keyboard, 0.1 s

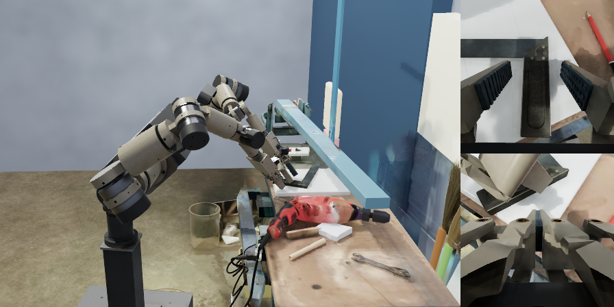R 183 744 1707, 52 77 38, 59 0 -81, 0. L 231 734 1759, 57 79 -22, -36 0 -93, 58. Base. Camera 782, 0 34 94, 100 0 0

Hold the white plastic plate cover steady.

R> a1 f1 L> d1 x1
